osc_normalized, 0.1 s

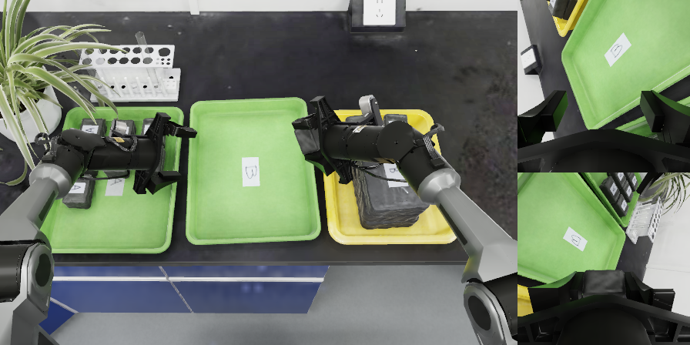R 421 -70 203, 47 58 -66, 57 37 73, 53. L 417 173 150, 38 -66 -65, -59 36 -72, 84. Camera -25 6 896, 48 1 -88, 2 -100 -1

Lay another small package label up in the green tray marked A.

[-0.011, 0.035, 0.011, 0.039, 0.029, -0.016, 0.73, -0.005, -0.042, 0.024, -0.045, 0.025, 0.002, -0.99]
